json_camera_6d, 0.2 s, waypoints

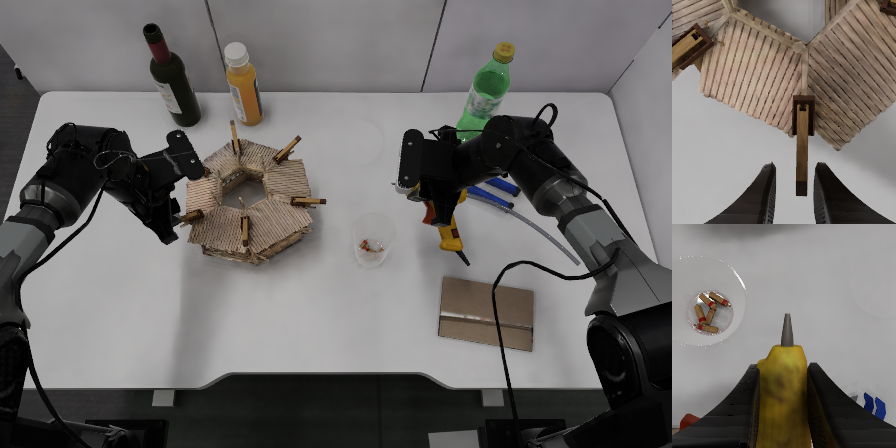R 124 -57 781, -39 18 91, 13 -96 24, 23. L -255 -17 780, 7 30 95, 49 82 -29, 20. Camera 859, 0 -42 -91
{"right": {"position": [0.124, -0.057, 0.781], "rotation": [-0.914, -0.211, -0.348, 0.129, -0.961, 0.244], "gripper": 0.023}, "left": {"position": [-0.255, -0.017, 0.780], "rotation": [0.869, -0.487, 0.088, 0.490, 0.822, -0.290], "gripper": 0.020}}

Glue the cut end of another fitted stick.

{"right": {"position": [0.127, -0.052, 0.783], "rotation": [-0.920, -0.212, -0.329, 0.125, -0.956, 0.266], "gripper": 0.000}, "left": {"position": [-0.243, -0.017, 0.766], "rotation": [0.796, -0.592, 0.125, 0.601, 0.749, -0.278], "gripper": 0.025}}
